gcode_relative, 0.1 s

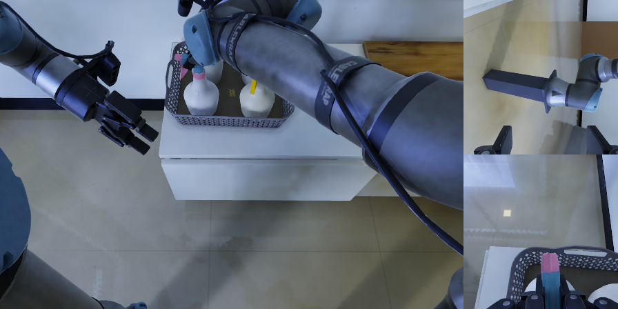R 618 74 609, -4 51 -86, 100 4 -3, 15. L 392 140 629, -46 -78 -42, -13 -41 90, 71. Camera 79 -4 1174, 46 -2 -89, -3 -100 1

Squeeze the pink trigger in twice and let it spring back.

T1 G91 G1 X-0.1 Y-0.4 Z0.5 A0.0 B-0.1 C0.2 S45.7
T2 G91 G1 X0.0 Y0.0 Z0.0 A0.0 B0.0 C0.0 S71.7
